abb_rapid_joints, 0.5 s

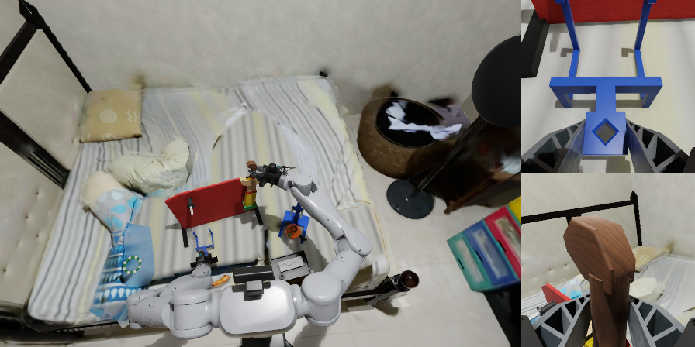R joints -37 -46 39 -87 70 20 23, 577 -23 517, 54 83 -13, 81 -55 -19, 23. L joints 74 -35 -11 -90 -78 -16 40, 353 279 43, 69 11 -71, 14 -99 -1, 30. Camera -106 -20 1524, 55 -4 -84, -10 -99 -2
T_ROB_R: MoveAbsJ [-37.4,-46.3,38.9,-86.9,70.2,19.7,22.9], vmax, fine, tool0;
T_ROB_R: g_MoveTo 22.8;
T_ROB_L: MoveAbsJ [73.7,-35.4,-10.6,-89.7,-78.4,-15.7,40.3], vmax, fine, tool0;
T_ROB_L: g_MoveTo 30.2;

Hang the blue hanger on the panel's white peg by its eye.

T_ROB_R: MoveAbsJ [-42.2,-46.7,33.8,-91.6,61.1,13.4,17.1], vmax, fine, tool0;
T_ROB_R: g_MoveTo 0.0;
T_ROB_L: MoveAbsJ [73.6,-35.6,-10.8,-89.6,-78.5,-15.9,40.0], vmax, fine, tool0;
T_ROB_L: g_MoveTo 0.0;
